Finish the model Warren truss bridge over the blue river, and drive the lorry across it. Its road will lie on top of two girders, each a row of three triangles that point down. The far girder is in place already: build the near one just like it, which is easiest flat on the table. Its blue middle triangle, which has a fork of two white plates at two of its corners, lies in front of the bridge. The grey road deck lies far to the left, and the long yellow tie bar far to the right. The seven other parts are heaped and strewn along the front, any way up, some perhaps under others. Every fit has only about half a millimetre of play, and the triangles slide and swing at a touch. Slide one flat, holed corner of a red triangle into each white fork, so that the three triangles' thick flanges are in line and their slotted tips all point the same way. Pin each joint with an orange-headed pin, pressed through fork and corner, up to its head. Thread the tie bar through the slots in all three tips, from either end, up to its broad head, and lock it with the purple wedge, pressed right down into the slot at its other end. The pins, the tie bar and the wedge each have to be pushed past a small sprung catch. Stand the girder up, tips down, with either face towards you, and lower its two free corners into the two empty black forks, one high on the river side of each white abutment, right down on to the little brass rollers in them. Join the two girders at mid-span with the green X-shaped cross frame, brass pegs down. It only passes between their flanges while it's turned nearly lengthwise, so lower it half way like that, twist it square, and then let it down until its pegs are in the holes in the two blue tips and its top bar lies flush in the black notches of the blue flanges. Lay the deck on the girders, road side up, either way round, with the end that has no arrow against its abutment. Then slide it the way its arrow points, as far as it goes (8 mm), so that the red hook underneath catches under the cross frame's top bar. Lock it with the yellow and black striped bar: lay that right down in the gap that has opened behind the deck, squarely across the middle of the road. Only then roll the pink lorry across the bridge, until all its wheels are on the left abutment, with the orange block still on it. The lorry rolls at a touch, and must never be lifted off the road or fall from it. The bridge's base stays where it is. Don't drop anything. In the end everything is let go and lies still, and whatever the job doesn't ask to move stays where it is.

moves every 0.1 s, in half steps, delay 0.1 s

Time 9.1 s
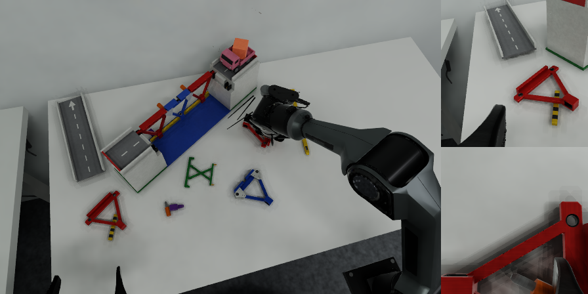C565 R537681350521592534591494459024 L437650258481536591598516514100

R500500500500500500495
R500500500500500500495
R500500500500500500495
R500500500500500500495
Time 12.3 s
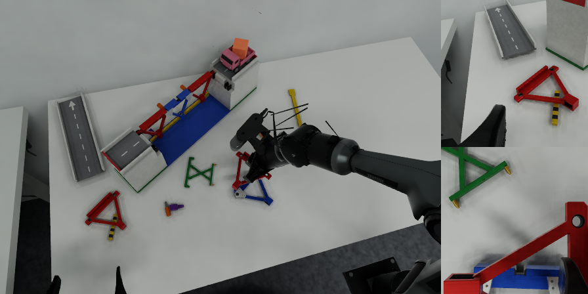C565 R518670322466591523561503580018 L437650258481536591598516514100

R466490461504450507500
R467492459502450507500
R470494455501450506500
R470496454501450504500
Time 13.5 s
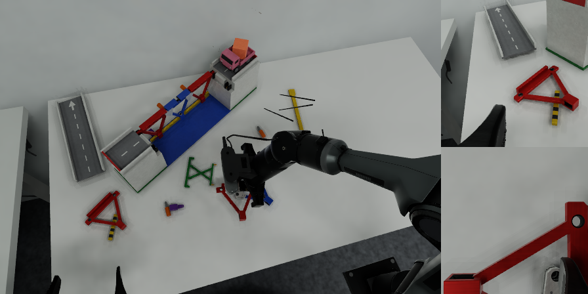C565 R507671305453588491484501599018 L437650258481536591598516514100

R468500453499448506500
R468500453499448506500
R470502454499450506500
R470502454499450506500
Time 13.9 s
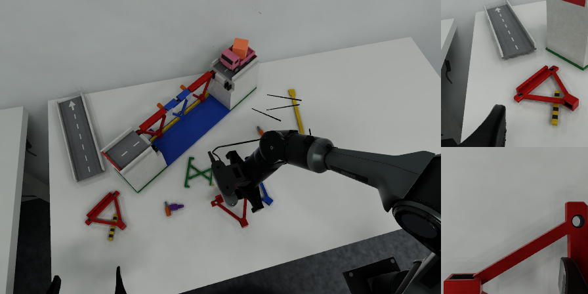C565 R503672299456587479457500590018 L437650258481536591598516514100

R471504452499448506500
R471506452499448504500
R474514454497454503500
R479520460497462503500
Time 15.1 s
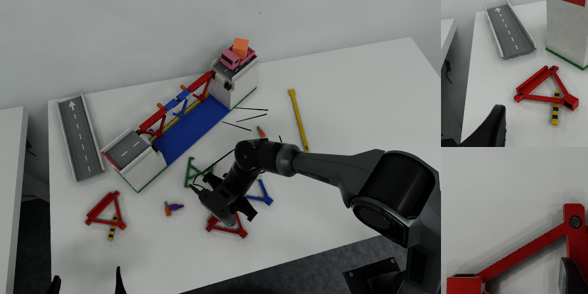C565 R498681290466586462425500566018 L437650258481536591598516514100

R492516490
R495514488
R497514489
R497514489
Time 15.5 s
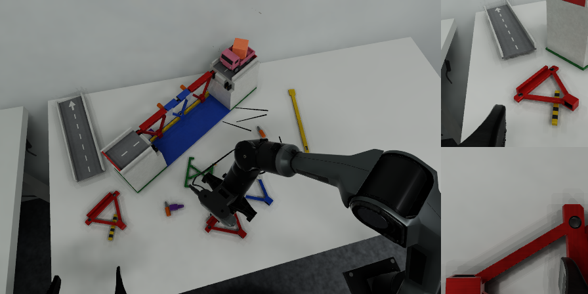C565 R497681290465586462425499566018 L437650258481536591598516514100

R497514489
R497514489
R497514489
R499514489
R500512492
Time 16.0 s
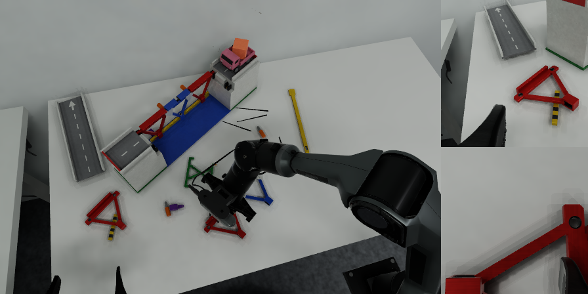C565 R496681289465585462425498566018 L437650258481536591598516514100

R502512492
R504506493
R503498497
R502496499
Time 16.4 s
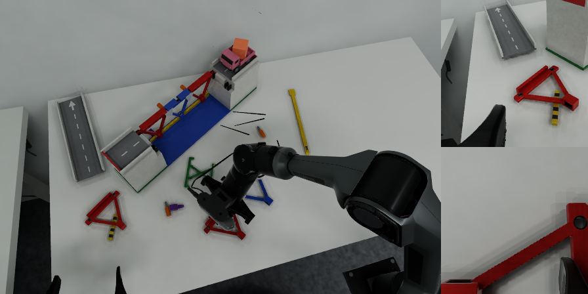C565 R496683289465586462425499566018 L437650258481536591598516514100

R502496499
R502496499
R502496499
R502496499
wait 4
R505500503
R508502508
R508502508
R510502509
R513502514500500498500
R515504516
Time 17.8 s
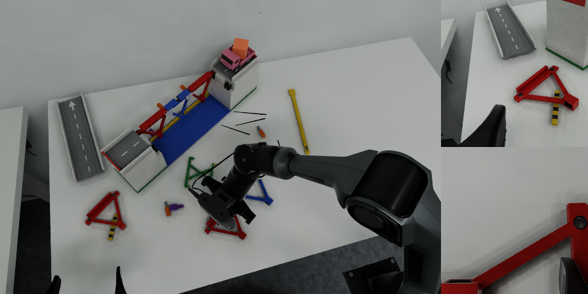C565 R497683288465585461424499565018 L437650258481536591598516514100

R516504520
R512502519
R510502517
R506502516
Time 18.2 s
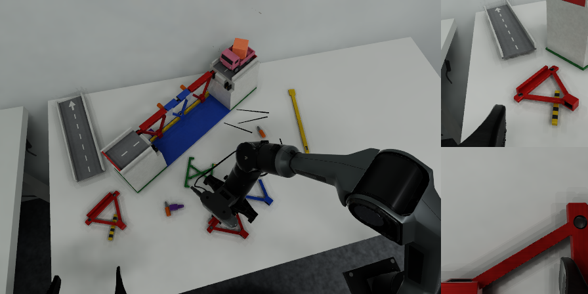C565 R498683289466585460425500566018 L437650258481536591598516514100

R507504514
R507504514
R505502514
R505502514
R503502511
R500502508
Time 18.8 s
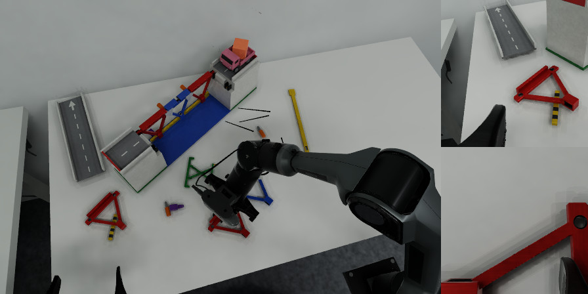C565 R499683290466585461425500566018 L437650258481536591598516514100

R499502506
R499502504
R499502506
R499502504
R499502504
R499502504
hold
R501502506
R501502511
R503502511
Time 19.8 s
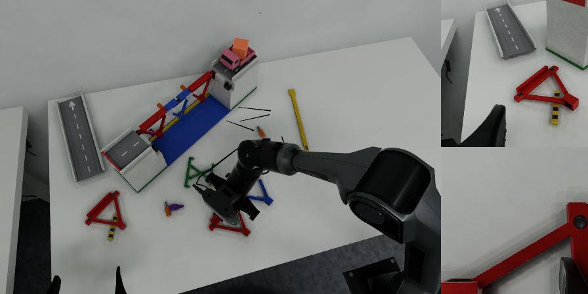C565 R499683291466586461424500565018 L437650258481536591598516514100

R505504512
R506502510
R508504510
R504504507
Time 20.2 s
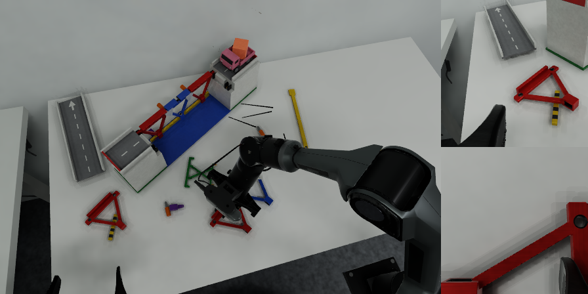C565 R500683293466586461425500566018 L437650258481536591598516514100

R503502503
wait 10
R503504503
R504504507
R505504505
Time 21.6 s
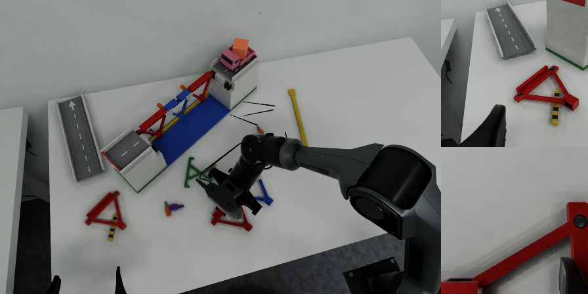C565 R501683294465586461425499566018 L437650258481536591598516514100

R501504502
hold
hold
R500500500500502502514
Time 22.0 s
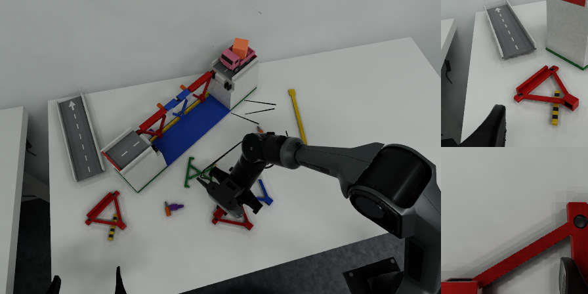C565 R501683294465585461424499566018 L437650258481536591598516514100

R500496502500500502514
R500498498500500502507
R499498494
R499474494
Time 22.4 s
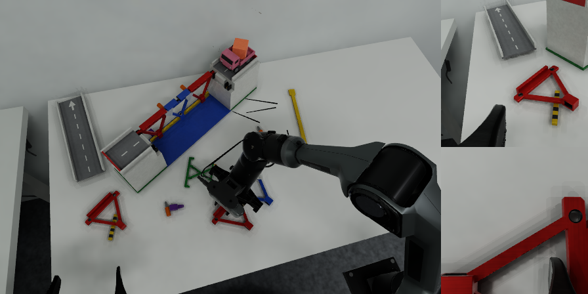C565 R501683295465585462424498566031 L437650258481536591598516514100

R499450494
R502432507502508499500
R503412513504516499500
R504424534509528498500
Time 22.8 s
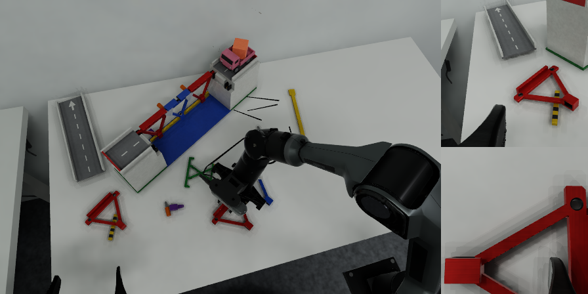C565 R503680297467587464425498566031 L437650258481536591598516514100

R508444549514536495500
R512462559516542494500
R510466566519546497500
R512466569521548499500
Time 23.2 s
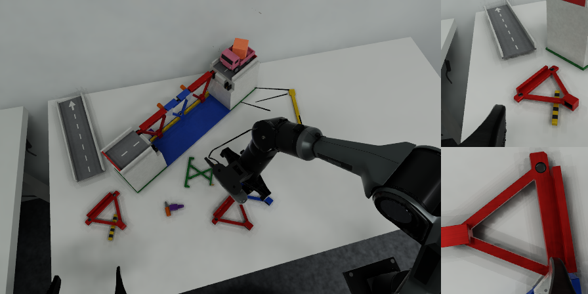C565 R507675307467592480440496580031 L437650258481536591598516514100

R517468566521548499500
R519468564518548500500
R522468563518548502500
R522468563519548505500
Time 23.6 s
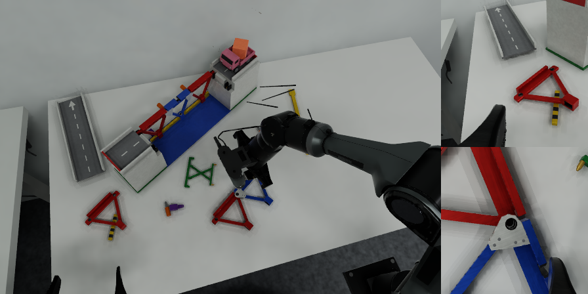C565 R512675319469595498460488591031 L437650258481536591598516514100

R524466562519548507500
R524466562520548509500
R526466560520548511500
R527466558521548514500
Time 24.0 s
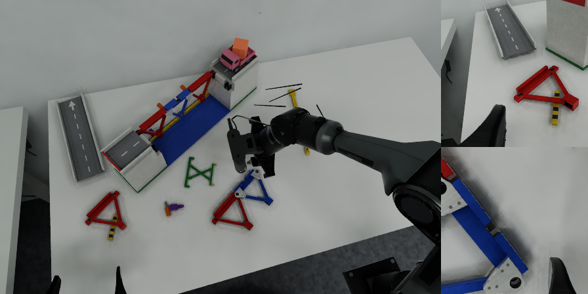C565 R518674328471595514481480596031 L437650258481536591598516514100

R527464558521550515500
R527464556520550519500
R528464554519548521500
R529466550519546525500
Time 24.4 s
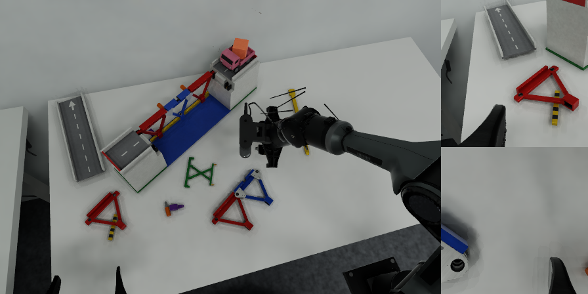C565 R525674338473591531506469595031 L437650258481536591598516514100

R527466548518546527500
R524468545517546531500
R521468540517544533500
R518468535515542539500
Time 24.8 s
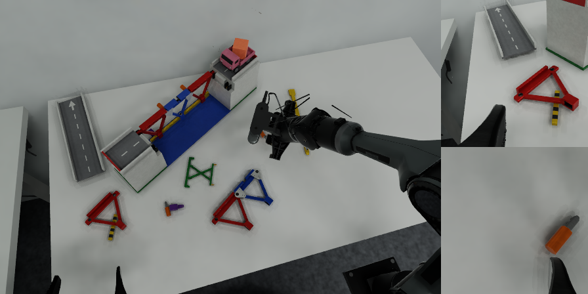C565 R532674346474586545531463587031 L437650258481536591598516514100

R514468528513538540500
R503468519510526533500
R497468514507520529500
R496468509506518526500
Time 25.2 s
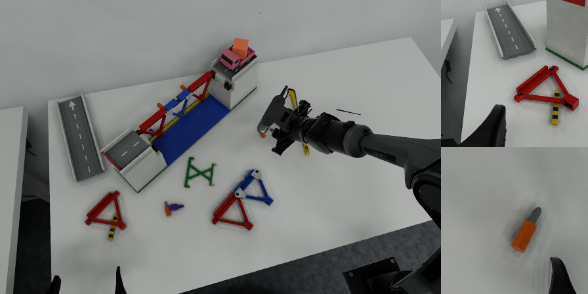C565 R537674350472579554552465578031 L437650258481536591598516514100

R494470507507516522500
R493470504505514520500
R491472504504516524500
R491474502503518532500
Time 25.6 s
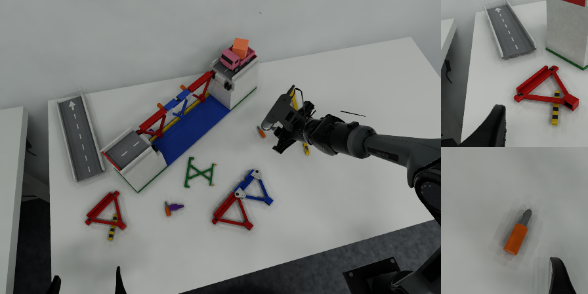C565 R538674351469577556558469575031 L437650258481536591598516514100

R492476498499522539500
R493476496495524546500
R488476491492522548500
R486476488490518547500
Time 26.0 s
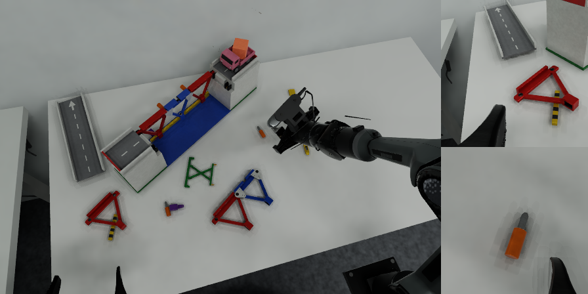C565 R539675350463573557570482569031 L437650258481536591598516514100

R484474490492514539500
R485472494498510526500
R486474499502506515500
R489474501504504509500
